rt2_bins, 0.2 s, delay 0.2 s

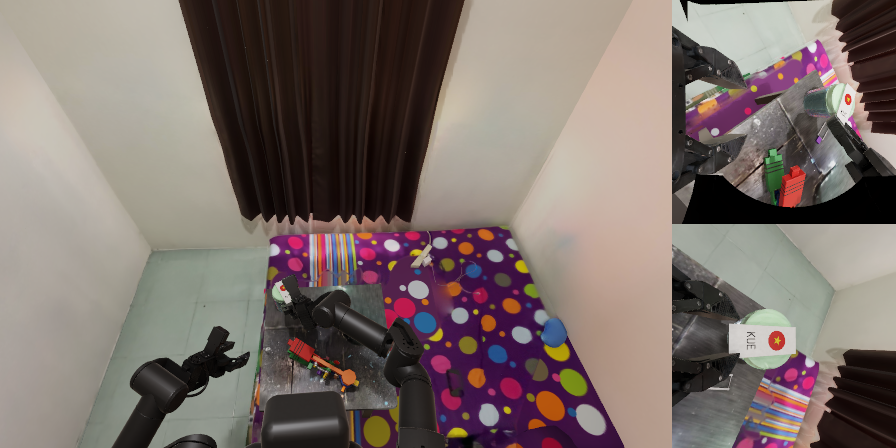R 592 96 122, 54 34 -77, 52 -86 -1, 43. L 390 254 157, 56 -34 -76, -51 -86 0, 62. Camera -40 -46 1335, 65 -2 -76, 0 -100 2

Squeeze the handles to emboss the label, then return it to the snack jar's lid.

0 128 128 128 128 128 128 255 128 128 128 128 128 128 108
